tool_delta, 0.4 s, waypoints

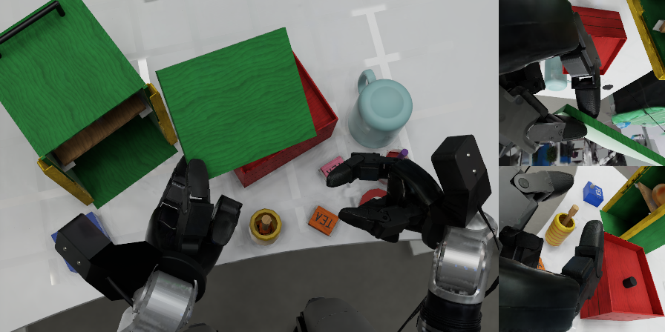R 109 784 153, -97 -19 -17, -24 46 86, 38, tips -9 64 130, -7 111 129, -47 46 60. L -53 688 170, 40 -43 81, 23 -81 -54, 8, tips 4 -77 124, 4 -91 131, -43 -44 60. Camera 951, 0 97 24, 100 0 0

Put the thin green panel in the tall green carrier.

R490498503513540507496t500499500 L483490486487498502492t500500500i500500500
